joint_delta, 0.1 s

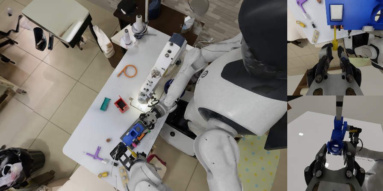R joints -45 -93 -8 -75 133 -18 31, 263 319 268, 32 90 30, -94 34 0, 52. L joints 0 37 -7 -136 -6 -4 -75, 203 438 296, 20 -5 -98, -21 -98 1, 14. Camera 237 308 1017, 12 -21 -97, -87 -50 0

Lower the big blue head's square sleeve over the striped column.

R500500500500500500500459 L525488485501495510516486
